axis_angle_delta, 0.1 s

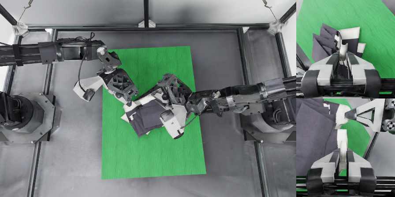R 37 -29 186, 28 69 -67, 56 45 70, 11. L 24 64 157, -46 -28 -84, 58 63 -52, 12. Camera -156 -7 799, 29 0 -96, 0 -100 0

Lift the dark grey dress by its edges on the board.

right position: -0.4 -0.9 0.5; rotation: 0.66 -0.71 0.25 5.8; gripper: 0.0
left position: 0.6 -0.1 1.1; rotation: 0.20 0.98 -0.06 5.9; gripper: 0.0
